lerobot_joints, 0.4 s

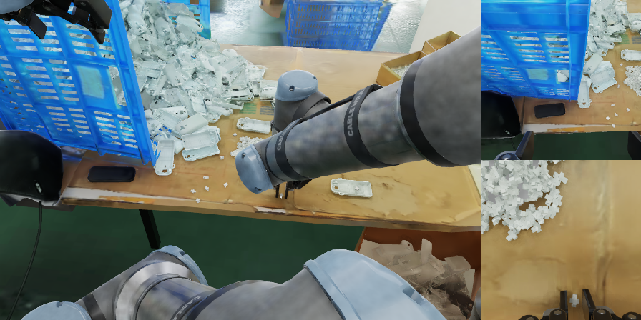R joints -50 -108 -121 -41 90 42, 459 -39 13, 0 0 -100, -3 -100 0, 18. L joints -45 -52 -109 -86 71 41, 371 308 441, 49 3 -87, 0 -100 -3, 88. Camera -119 2 714, 69 7 -72, 11 -99 1
{"right_j1.pos": -49.8, "right_j2.pos": -108.0, "right_j3.pos": -121.2, "right_j4.pos": -40.7, "right_j5.pos": 89.9, "right_j6.pos": 41.6, "right_grip.pos": 21, "left_j1.pos": -44.6, "left_j2.pos": -52.0, "left_j3.pos": -109.3, "left_j4.pos": -85.8, "left_j5.pos": 70.6, "left_j6.pos": 41.4, "left_grip.pos": 100}

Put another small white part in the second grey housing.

{"right_j1.pos": -49.8, "right_j2.pos": -108.1, "right_j3.pos": -121.2, "right_j4.pos": -40.7, "right_j5.pos": 89.9, "right_j6.pos": 41.6, "right_grip.pos": 0, "left_j1.pos": -44.6, "left_j2.pos": -52.0, "left_j3.pos": -109.3, "left_j4.pos": -85.8, "left_j5.pos": 70.6, "left_j6.pos": 41.4, "left_grip.pos": 100}
